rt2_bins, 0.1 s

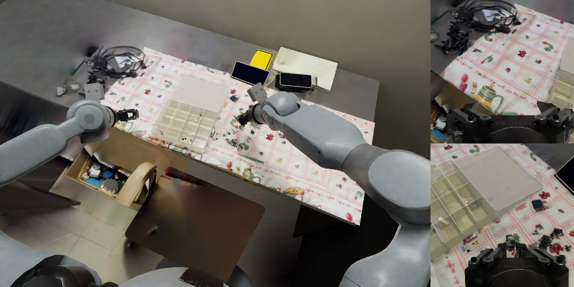R 647 84 94, 32 43 -84, 81 -58 1, 17. L 473 482 143, 50 29 -82, 50 -87 0, 101. Camera 137 -9 879, 42 16 -89, 35 -94 0

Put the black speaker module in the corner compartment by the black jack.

0 119 136 128 128 128 139 225 128 128 128 128 128 128 0
